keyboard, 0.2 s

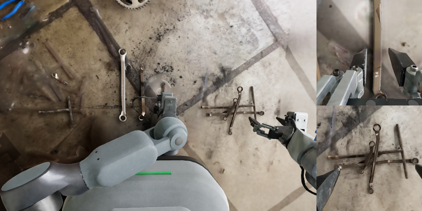R 410 584 -70, 1 93 36, 100 0 -1, 101. L 70 775 -22, 1 96 28, 100 0 -4, 30. Camera 789, 6 100 -4, 100 -6 0

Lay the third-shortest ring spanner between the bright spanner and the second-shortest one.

R> a1 f3 s2 x1 L> r16
